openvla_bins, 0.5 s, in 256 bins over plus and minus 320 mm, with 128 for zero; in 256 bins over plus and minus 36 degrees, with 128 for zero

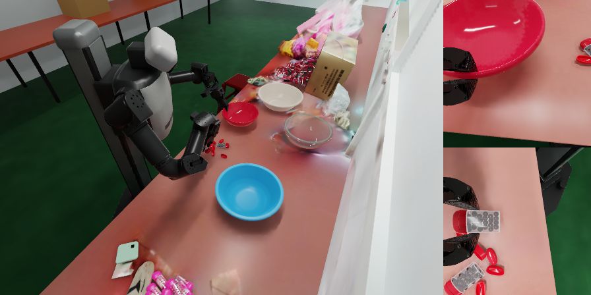R -97 7 1374, -18 55 82, 64 -57 52, 39. L 32 -261 1618, 45 78 43, -76 8 65, 7. Camera 1030, 0 -71 -70

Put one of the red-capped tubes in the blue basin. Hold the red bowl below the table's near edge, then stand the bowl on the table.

150 134 80 128 128 128 71 74 132 124 128 130 128 0
